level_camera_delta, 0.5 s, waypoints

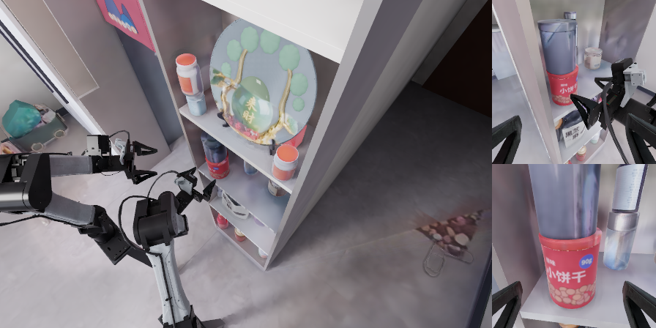R -168 830 467, 56 0 83, 83 1 -56, 98. L -337 736 475, 96 19 19, 19 -1 -98, 98. Camera 921, 0 85 53, 100 0 0

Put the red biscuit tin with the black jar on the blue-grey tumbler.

R499507508499502499501
